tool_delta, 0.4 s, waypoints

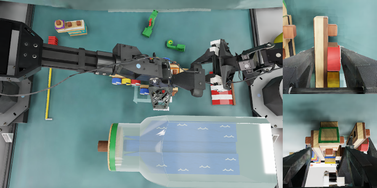R 182 598 203, -71 70 3, -3 1 -100, 43. L 81 636 145, 23 97 -2, -5 0 -100, 29. Camera 667, 1 98 21, 100 -1 0

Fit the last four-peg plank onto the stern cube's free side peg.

R500500500500500500501 L504496492500503499471
